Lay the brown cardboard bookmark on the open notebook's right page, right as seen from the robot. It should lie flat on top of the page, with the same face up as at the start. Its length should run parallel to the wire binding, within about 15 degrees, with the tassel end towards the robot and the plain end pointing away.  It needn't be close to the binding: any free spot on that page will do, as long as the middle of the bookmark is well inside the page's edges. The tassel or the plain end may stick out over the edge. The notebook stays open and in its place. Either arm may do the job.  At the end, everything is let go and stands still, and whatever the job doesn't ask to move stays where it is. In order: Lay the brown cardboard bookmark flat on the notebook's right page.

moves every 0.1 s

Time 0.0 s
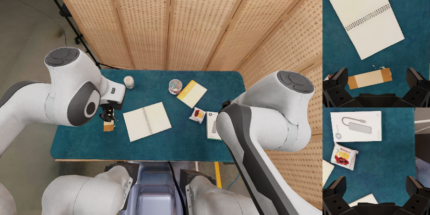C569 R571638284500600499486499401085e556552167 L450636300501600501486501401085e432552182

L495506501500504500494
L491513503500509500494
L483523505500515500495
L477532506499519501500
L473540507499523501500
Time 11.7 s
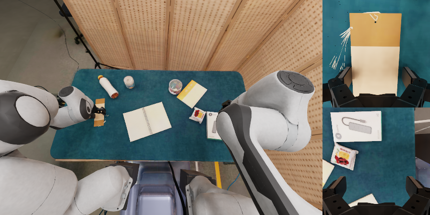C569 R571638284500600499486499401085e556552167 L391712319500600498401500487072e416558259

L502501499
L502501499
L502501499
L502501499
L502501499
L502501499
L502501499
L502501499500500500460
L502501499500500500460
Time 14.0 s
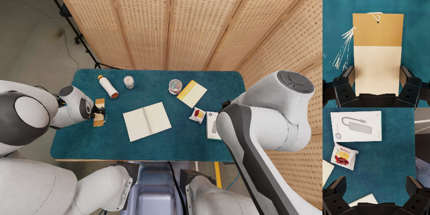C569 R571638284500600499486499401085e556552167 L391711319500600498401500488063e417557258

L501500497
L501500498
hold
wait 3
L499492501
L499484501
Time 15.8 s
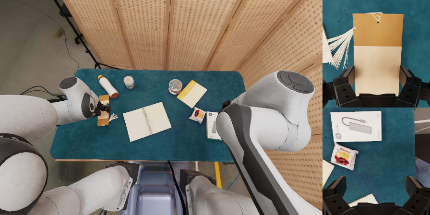C569 R571638284500600499486499401085e556552167 L411688315499600497401498485063e433545235

L551492502502496498490
L551491503502496499490
L550491503503496499490
L551490504503496499490
L551490504504496499490
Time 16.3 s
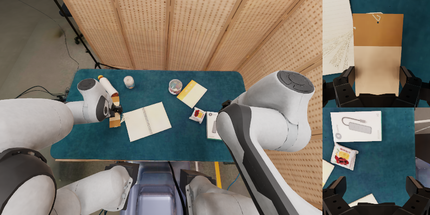C569 R571638284500600499486499401085e556552167 L429689312499600496402498482063e438545233

L551491504504496499490
L551491504504496499490
L552491504503496499490
L552491504503496498490
L553491505504496498490
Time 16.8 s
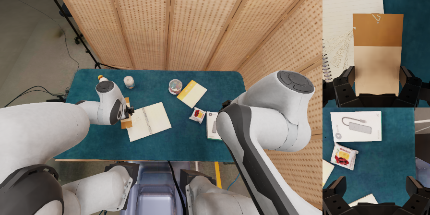C569 R571638284500600499486499401085e556552167 L447689310498600496402498479063e442545231

L553492504504496498490
L553492504503497498490
L554492504503497498490
L555492505503496498490
L556492506503496498490
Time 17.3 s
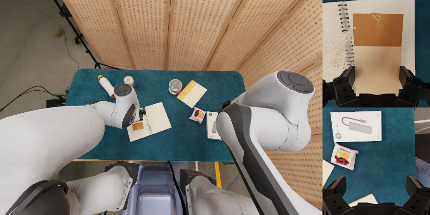C569 R571638284500600499486499401085e556552167 L465689307497600498403497476063e445545230

L557492508502496497490
L558493509502497497490
L559495509502497497490
L560501509501497497490
L561506509500497497490
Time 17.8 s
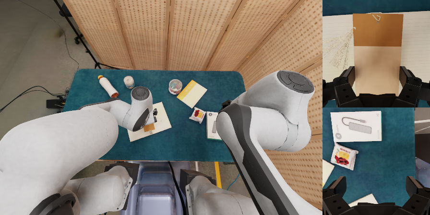C569 R571638284500600499486499401085e556552167 L482688305496600501404497472063e448545230

L561510509500497496490
L555521510499497496490
L549529510499497496490
L541531510498497496490
L531532511498498495490
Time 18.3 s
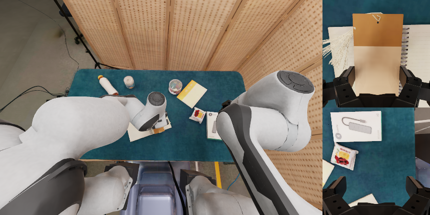C569 R571638284500600499486499401085e556552167 L496696303497600501405497470063e448548243

L522530513498498496490
L516526515499498497490
L514521515
L513514515
L513511515
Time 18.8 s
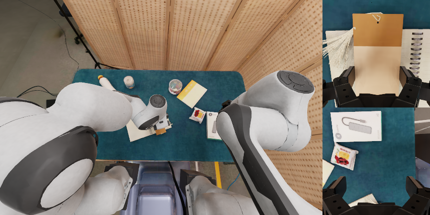C569 R571638284500600499486499401085e556552167 L498704303498600499405498469063e448553254

L512509515
L511510515
L511509514
L511510514
L511511514
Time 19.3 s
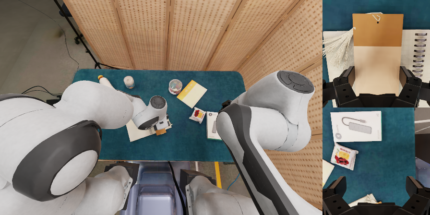C569 R571638284500600499486499401085e556552167 L498707303498600499405498469063e449554256

L511509515
L511506515
L511504515
L510503515
L510502515
L510502515
L510502515
L510502515
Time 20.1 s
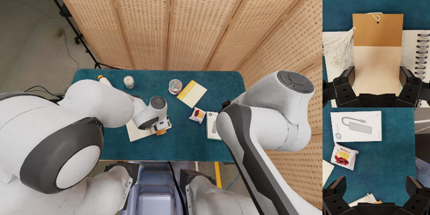C569 R571638284500600499486499401085e556552167 L498708303499600499405498469063e449555258

L510502515
L509503513
L506503508
L503503504
hold
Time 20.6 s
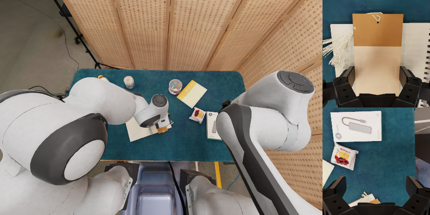C569 R571638284500600499486499401085e556552167 L501709306500600500405500468063e450556260

hold
hold
hold
hold
L500498500500500500515
L500498500500500500515
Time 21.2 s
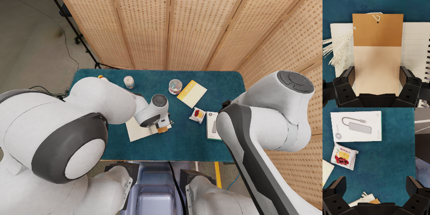C569 R571638284500600499486499401085e556552167 L501709307500600500405500468066e450556260

L499491500500500500515
L499485500500500500509
L499466499500500500507
L498448498500500500507
L492431501500502501506
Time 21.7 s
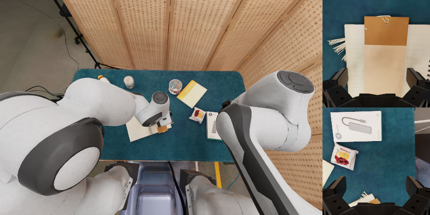C569 R571638284500600499486499401085e556552167 L504703308503600499406502466085e449554255

L486421503501502503500
L481425504502502504500
L480432504501502504500
L482447503500502503500
L485460503
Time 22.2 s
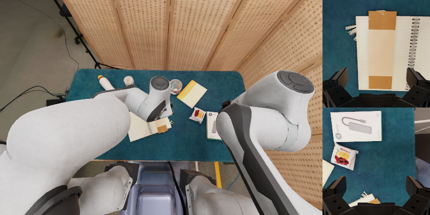C569 R571638284500600499486499401085e556552167 L501678312500600502406500467085e449546234

L489477500
L491489497497502500500
L493497494497502499500
L494499492497502499500
L494499492497502499500
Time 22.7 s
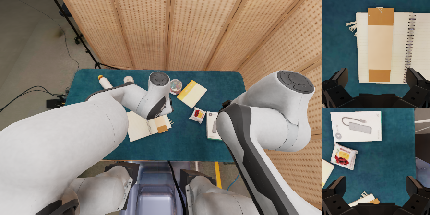C569 R571638284500600499486499401085e556552167 L501674314499600502406500467085e449545230

L494499492497502500500
L494499492497502500500
L494499492497502500500
L494499493497502500500
L494499493497502500500
L494499493497502500500
L494499493497502500500
L494499493497502500500
L495498494
L496497495
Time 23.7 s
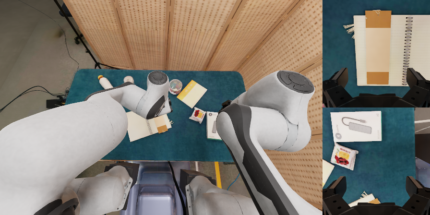C569 R571638284500600499486499401085e556552167 L499675313500600499405500468085e449545230

L498497496
L499497497
L499497497
L498497497
L498497497
L498497497
L498497497
L498497497
L498497498
L498498498
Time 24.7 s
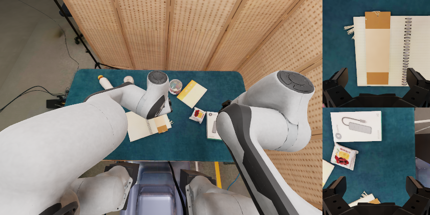C569 R571638284500600499486499401085e556552167 L499674313500600499405500469085e449545229

L498500498
L498501498
L498502498
L498502499
L499501499
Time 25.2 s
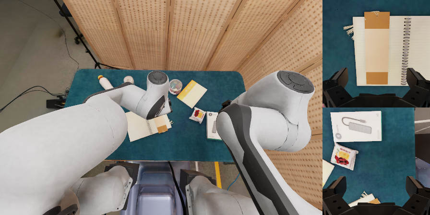C569 R571638284500600499486499401085e556552167 L499674312499600499405499469085e449545229

hold
hold
hold
hold
hold
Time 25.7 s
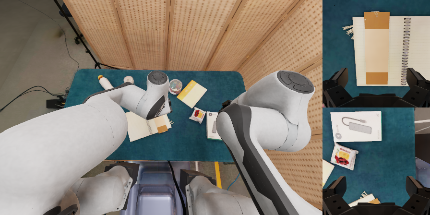C569 R571638284500600499486499401085e556552167 L499674312499600499405499469085e449545228

hold
hold
hold
hold
hold
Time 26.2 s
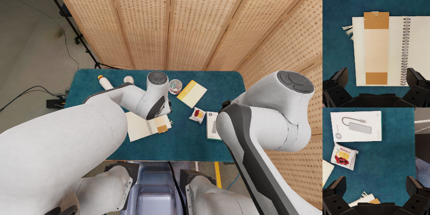C569 R571638284500600499486499401085e556552167 L499674312499600499405499469085e449545228

done
